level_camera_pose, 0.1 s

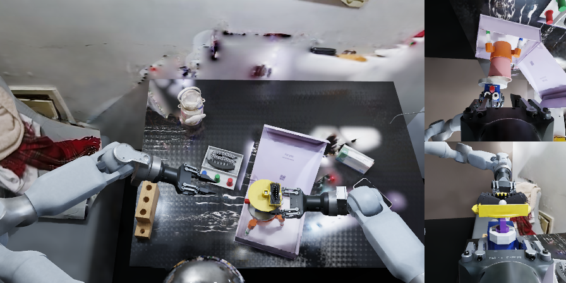R 174 1090 396, -97 21 9, 10 0 100, 48. L 16 1060 433, 90 43 -9, 6 8 99, 34. Camera 1344, 1 87 49, 100 -1 0
R544773349403521509510500600048 L504765358590543491506508599034

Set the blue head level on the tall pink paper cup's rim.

R546773352403521508508500600005
